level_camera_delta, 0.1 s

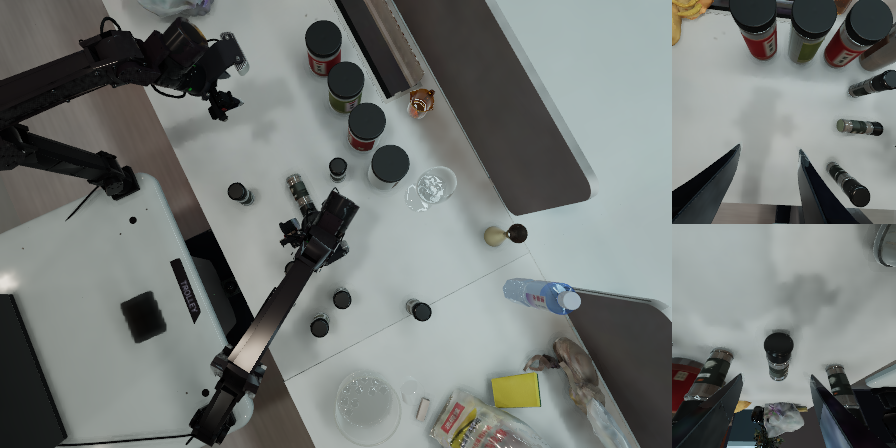R -59 869 102, -19 91 36, -87 1 -49, 60. L -220 754 350, 43 88 21, 44 -1 -90, 59. Camera 948, 0 100 9, 100 0 0

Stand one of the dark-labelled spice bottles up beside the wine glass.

R497502499498503503499 L500499502501499500501
